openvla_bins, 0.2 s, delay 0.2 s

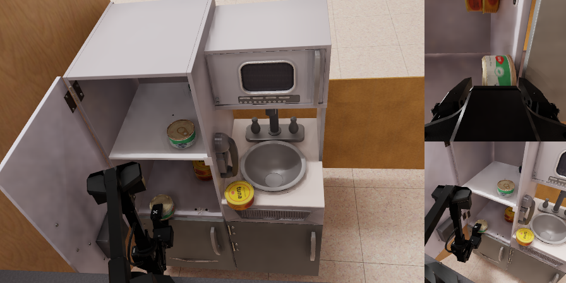R -138 197 1051, -3 -62 78, 17 77 61, 56. Camera 891, -15 -68 -72

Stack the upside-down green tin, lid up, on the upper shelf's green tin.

126 129 127 128 127 125 236
